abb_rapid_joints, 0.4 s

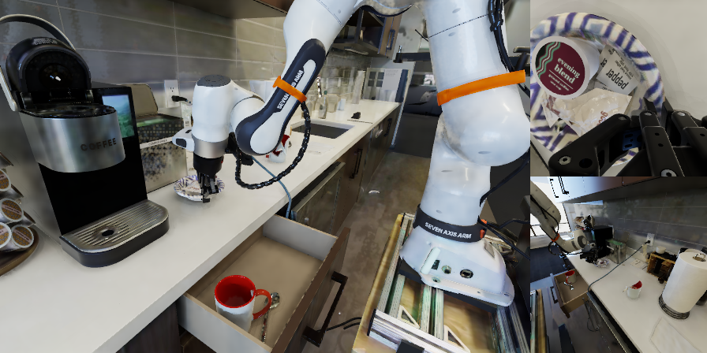R joints 10 21 10 -125 -39 154 -10, 567 198 224, 25 -13 -96, -85 45 -28, 11. Camera 72 659 590, 49 -77 -40, -83 -56 6
MoveAbsJ [10.2,20.8,10.2,-124.6,-39.0,153.9,-10.4], vmax, fine, tool0;
g_MoveTo 10.6;

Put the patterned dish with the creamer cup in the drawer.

MoveAbsJ [9.2,11.3,12.7,-131.3,-33.3,151.4,-14.2], vmax, fine, tool0;
g_MoveTo 0.1;
